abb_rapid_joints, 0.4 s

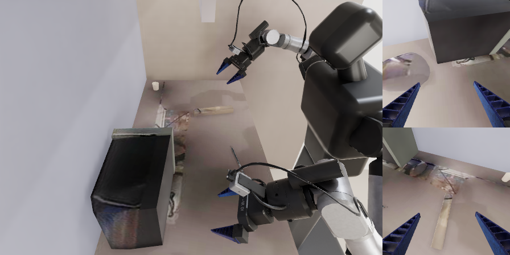R joints 38 -66 -58 -124 -106 56 -114, 348 -411 203, 76 31 -57, 40 -92 3, 103. L joints -14 46 29 -131 58 88 83, 441 320 192, 79 -21 -58, -25 -97 1, 103. Camera 516 651 759, -1 -77 -64, -100 0 0
T_ROB_R: MoveAbsJ [37.8,-66.4,-57.5,-123.6,-105.5,55.9,-114.1], vmax, fine, tool0;
T_ROB_R: g_MoveTo 103.4;
T_ROB_L: MoveAbsJ [-14.3,46.4,29.3,-131.2,58.4,87.8,82.7], vmax, fine, tool0;
T_ROB_L: g_MoveTo 103.4;

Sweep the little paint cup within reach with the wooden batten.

T_ROB_R: MoveAbsJ [41.5,-55.2,-48.8,-128.3,-96.5,48.4,-116.4], vmax, fine, tool0;
